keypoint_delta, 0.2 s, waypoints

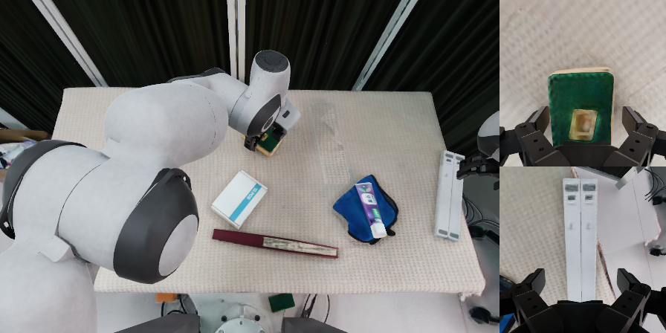R 591 723 254, 0 100 -1, 95 0 -31, 85. L 56 828 424, 0 100 -2, -62 -2 -79, 85. Camera 848, 2 93 37, 100 -2 0

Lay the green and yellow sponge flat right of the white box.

R499499499497500503505500500 L501498502501501505498497508
